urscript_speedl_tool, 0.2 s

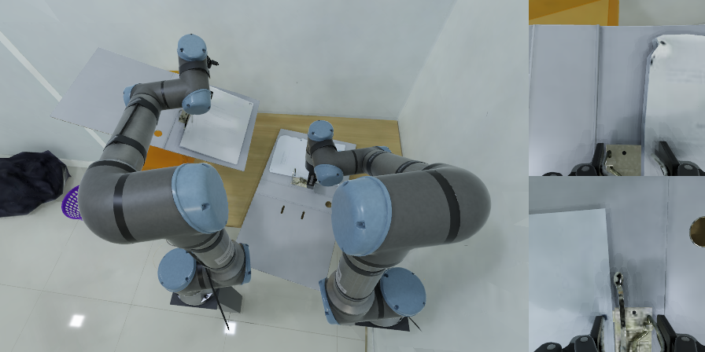R 125 954 537, 0 100 0, -33 0 -95, 51. L -317 697 749, -32 89 32, 92 37 -11, 51. Camera 1004, -6 86 51, 100 7 0

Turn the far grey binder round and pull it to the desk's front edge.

speedl(in_tool([0.042, 0.024, -0.001, 0.00, 0.00, 0.36]), a=5) # right
rq_move(227) # right
speedl(in_tool([0.000, 0.000, 0.000, 0.00, 0.00, 0.00]), a=5) # left
rq_move(224) # left
